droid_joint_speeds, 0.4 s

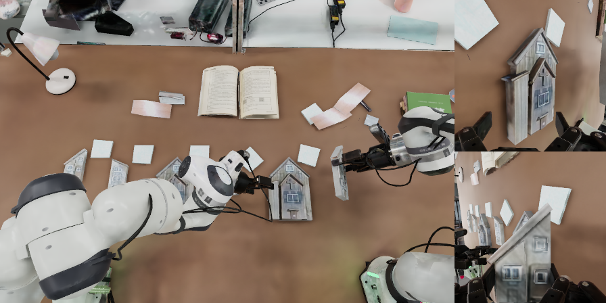R joints -12 -4 12 -155 66 122 -53, 358 -359 142, -4 76 -65, 0 -65 -76, 72. L joints -82 31 18 -116 -114 156 35, 283 -102 88, 2 -72 -70, 3 -70 72, 87. Camera 1 4 1129, 38 2 -93, 3 -100 -1

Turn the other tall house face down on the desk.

[-0.05, 0.29, -0.10, 0.14, 0.28, -0.55, -0.34, 0.64, 0.00, 0.00, 0.00, 0.00, 0.00, 0.00, 0.00, 0.00]
